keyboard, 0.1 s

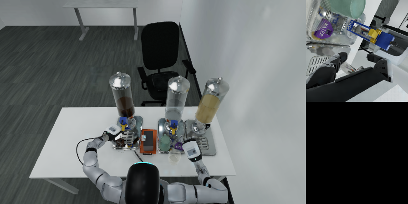R 199 901 447, -10 57 81, -42 -77 49, 43, tips 12 104 171, 8 168 178, -1 112 104, -22 117 102, -41 127 102. L -245 1032 527, 26 96 -9, 43 -3 90, 84, tips 13 87 167, 17 193 177, 17 112 102, 38 117 97, 57 126 94. Camera 1108, 0 76 65, 100 0 0

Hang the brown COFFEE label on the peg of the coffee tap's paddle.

R> z7 L> s1 z6
